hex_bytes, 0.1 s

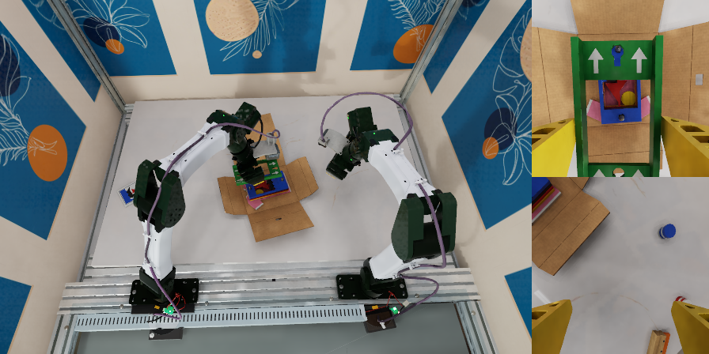R 219 812 540, -16 90 41, 54 -27 80, 87. L -48 825 509, 32 95 1, 25 -8 -97, 71. Camera 956, -2 86 50, 100 2 0

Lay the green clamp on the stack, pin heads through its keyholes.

8008008008008008000F481F84F890800800800599
